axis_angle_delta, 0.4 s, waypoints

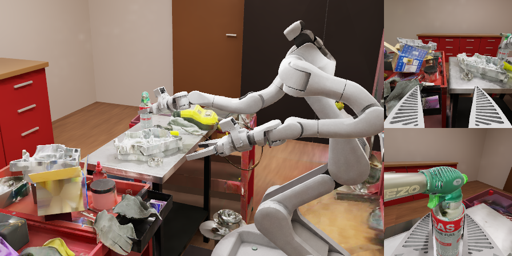R 808 -207 122, 82 -42 -38, -46 -89 0, 72. L 338 261 147, 93 0 -37, 0 -100 1, 119. Camera -211 1664 797, 35 -87 -34, -93 -37 0

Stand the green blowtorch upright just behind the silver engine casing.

right position: 0.7 1.0 4.7; rotation: 0.01 -0.07 1.00 4.2; gripper: 3.1
